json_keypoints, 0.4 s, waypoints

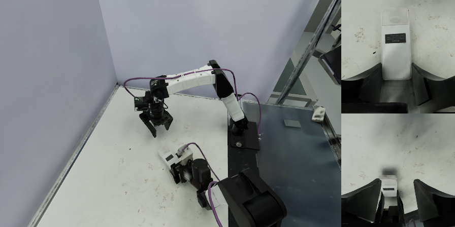R 384 -168 103, 11 -12 -99, -67 -74 2, 61. L 281 -40 21, 69 -62 -37, -67 -74 -1, 54. Camera 234 381 826, 12 -67 -73, -98 -19 1
{"right": {"points": [371.0, -153.4, 221.2, 410.8, -137.8, 102.0, 356.9, -198.0, 103.5]}, "left": {"points": [198.3, 34.5, 65.6, 256.4, -67.4, 20.7, 306.0, -12.7, 21.4]}}

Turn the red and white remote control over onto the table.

{"right": {"points": [371.6, -153.7, 221.4, 410.0, -138.6, 102.0, 356.7, -197.7, 103.8]}, "left": {"points": [199.4, 32.9, 63.7, 262.5, -64.7, 21.1, 303.0, -19.9, 21.4]}}
